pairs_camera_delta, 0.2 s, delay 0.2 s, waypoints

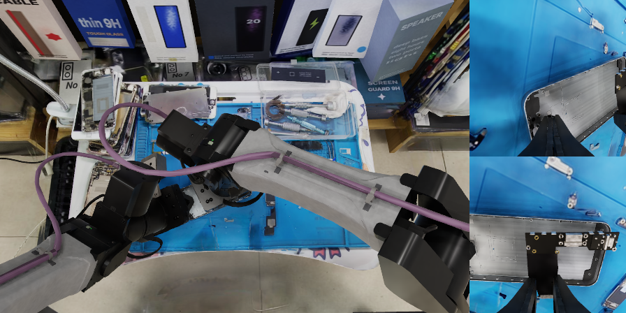R -17 64 695, -2 30 95, 89 -43 15, 12. L -89 85 710, 48 -12 87, 79 -37 -49, 0. Camera 717, 0 -33 -94

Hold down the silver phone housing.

R: position x=+2 y=+5 z=+13 rotation rx=+0.3 ry=+0.2 rz=-0.1 grip=-4 | L: position x=-2 y=+4 z=+1 rotation rx=-1.6 ry=-0.7 rz=-0.8
